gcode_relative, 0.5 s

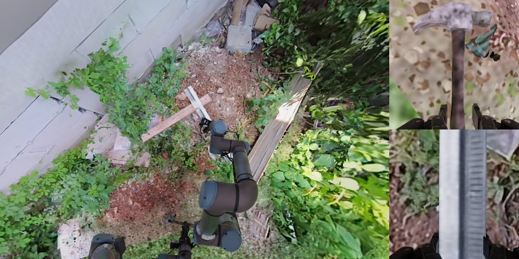R 646 -458 39, 15 7 -99, -30 95 2, 58. L 38 -118 42, 45 -8 -89, 75 -50 43, 37. Camera 528 -310 1507, 8 -3 -100, -25 -97 0

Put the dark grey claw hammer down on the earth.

T1 G91 G1 X0.0 Y0.0 Z0.0 A0.0 B0.0 C0.0 S18.2
T2 G91 G1 X2.4 Y-0.6 Z-5.8 A0.0 B0.0 C0.0 S37.2
